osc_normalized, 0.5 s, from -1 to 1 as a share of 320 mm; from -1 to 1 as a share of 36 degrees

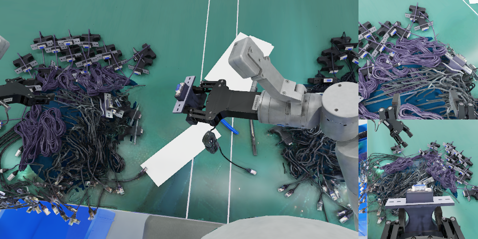R 362 68 411, 20 89 -40, 98 -22 1, 40. L 416 466 278, 60 -34 -72, -49 -87 1, 70. Camera 116 67 879, 39 4 -92, 11 -99 0

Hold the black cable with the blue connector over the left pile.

[0.022, 0.427, -0.034, 0.091, -0.012, -0.077, 1.00, -0.017, 0.144, 0.001, 0.013, 0.010, 0.006, -1.00]
